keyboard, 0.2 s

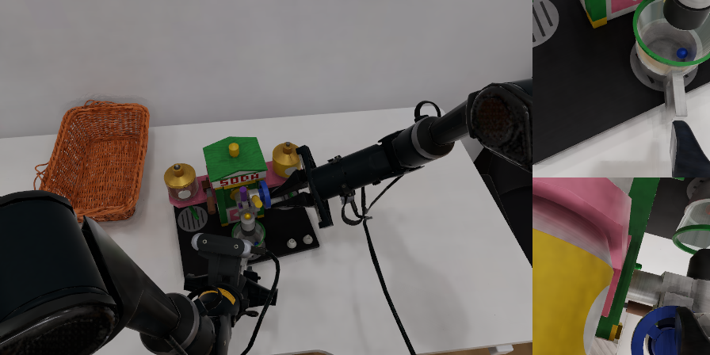R 22 563 376, -86 51 -5, 26 34 -90, 11. L -46 624 266, 12 71 69, 98 0 -17, 21. Camera 695, 0 80 60, 100 0 0

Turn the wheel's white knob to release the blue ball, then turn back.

R> a1 f1 w1 x6
